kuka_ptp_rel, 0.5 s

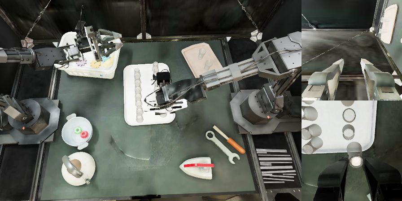R joints 7 14 9 -11 69 99, -10 -70 103, 17 -1 -99, 4 -100 1, 25. L joints 41 -9 52 -146 49 68, 217 88 255, 32 -95 0, 0 0 -100, 46. Camera -295 -3 842, 41 -2 -91, -5 -100 0

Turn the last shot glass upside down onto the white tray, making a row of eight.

R: PTP_REL {A1 0.54, A2 0.97, A3 0.20, A4 -0.07, A5 -1.03, A6 0.78}
R: GRIP(19.7)
L: GRIP(46.4)
